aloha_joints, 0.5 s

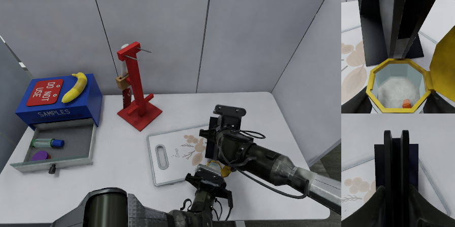R joints 45 84 -52 -52 48 85, 327 -169 187, 69 -15 -71, -19 -98 1, 20. L joints -79 128 -70 -79 -49 41, 243 -145 57, 81 -36 -46, -41 -91 0, 51. Camera -11 -10 699, 63 2 -78, 1 -100 -2
[-1.382, 2.228, -1.220, -1.380, -0.862, 0.724, 0.51, 0.780, 1.469, -0.916, -0.911, 0.845, 1.488, 0.20]

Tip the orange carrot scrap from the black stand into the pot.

[-1.382, 2.228, -1.220, -1.380, -0.862, 0.724, 0.11, 0.869, 1.451, -0.824, -1.114, 0.862, 1.724, 0.00]
